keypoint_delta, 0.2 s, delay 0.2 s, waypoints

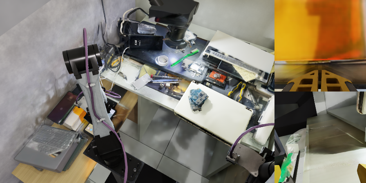R 325 584 99, 7 99 12, 63 -14 77, 93. L -221 851 421, -43 86 26, 50 -1 87, 0. Camera 868, 0 83 55, 100 0 0

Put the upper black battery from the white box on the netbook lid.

R501500501497499494501500503 L500449501540506530496505486
